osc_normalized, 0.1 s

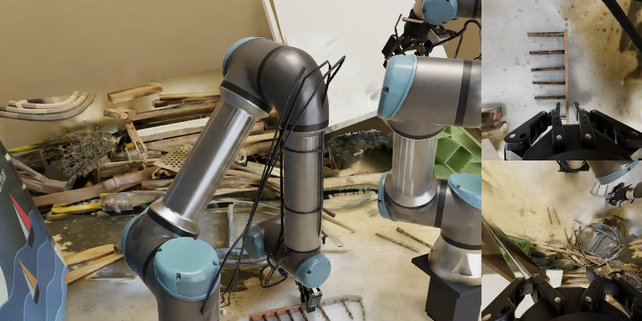R 370 -412 569, 47 0 -88, 1 100 0, 87. L 192 -41 20, 5 -14 -99, 99 -14 7, 34. Camera -808 624 938, 83 -39 -40, -43 -90 0

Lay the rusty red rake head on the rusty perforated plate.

[0.000, 0.000, 0.000, 0.000, 0.000, 0.000, -0.99, 0.000, 0.000, 0.000, 0.000, 0.000, 0.000, 0.31]
